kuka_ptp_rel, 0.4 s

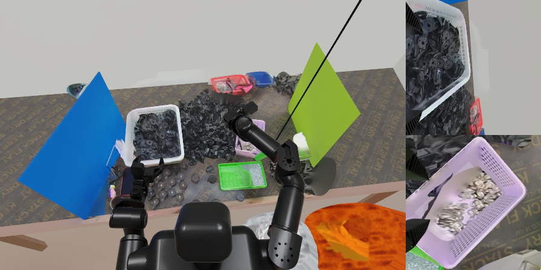R joints -94 -27 95 -64 -164 -5 -86, 631 -240 153, 17 -29 -94, -85 -53 0, 53. L joints 1 8 10 -157 16 76 -3, 480 228 229, 96 -14 -24, -15 -99 0, 94. Camera -84 1 1217, 56 -2 -83, -5 -100 -1

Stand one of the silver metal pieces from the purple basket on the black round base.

R: PTP_REL {A1 5.63, A2 4.66, A3 2.18, A4 19.39, A5 0.88, A6 10.46, A7 9.89}
R: GRIP(54.0)
